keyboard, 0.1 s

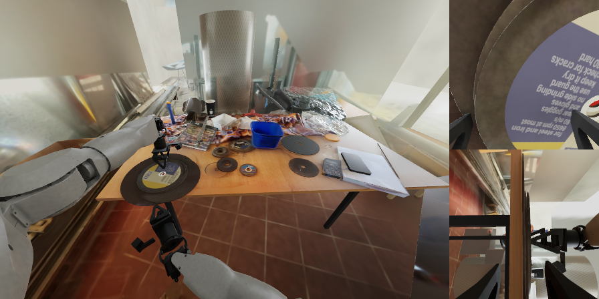R -272 531 324, -60 0 80, 0 -100 0, 40. L -330 507 592, 3 99 -17, 17 -17 -97, 89. Base. Camera 532, -1 58 81, 100 1 0

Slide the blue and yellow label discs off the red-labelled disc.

R> f1 x1 L> d1 f2 s3
